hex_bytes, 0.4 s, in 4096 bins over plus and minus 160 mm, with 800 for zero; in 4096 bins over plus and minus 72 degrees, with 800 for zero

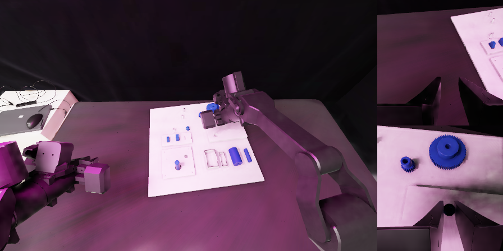R 116 489 402, -13 84 53, 97 0 24, 10. L -268 387 181, 10 64 76, 99 0 -14, 20. Camera 548, -2 80 60, 100 3 0

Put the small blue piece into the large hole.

67F3F26F387978C72FFFF800800800800800800C13
